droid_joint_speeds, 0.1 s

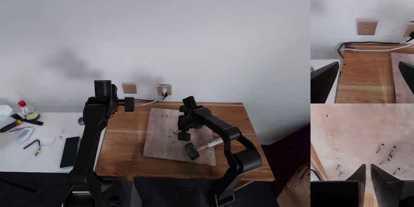R joints 19 97 63 -33 -11 113, 351 -79 68, 31 30 -90, -95 8 -30, 7. L joints 1 69 73 -45 1 0, 348 235 276, 76 0 -66, 0 -100 0, 86. Camera -118 47 838, 63 1 -77, 2 -100 0

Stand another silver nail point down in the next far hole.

[-0.07, 0.22, 0.22, -0.43, -0.10, 1.08, 0.91, 0.00, 0.00, 0.00, 0.00, 0.00, 0.00, 0.00]
